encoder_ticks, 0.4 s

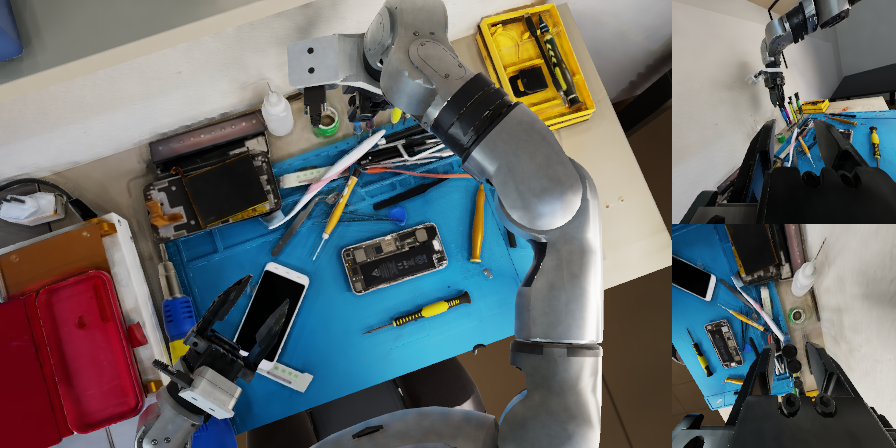R joints -98 -40 82 43 32 40 72, 374 -108 140, 6 24 -97, 97 -26 0, 35. L joints 15 41 -15 -24 -15 -31 -25, 201 49 163, 55 -82 15, -75 -56 -35, 40. Camera 131 -5 867, 16 -6 -99, -32 -95 0
938,1597,2978,2532,2413,2498,2866,35,2222,2516,1877,1774,1881,1699,1759,40

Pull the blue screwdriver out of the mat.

946,1597,2975,2536,2416,2489,2864,4,2222,2516,1877,1774,1881,1699,1759,40
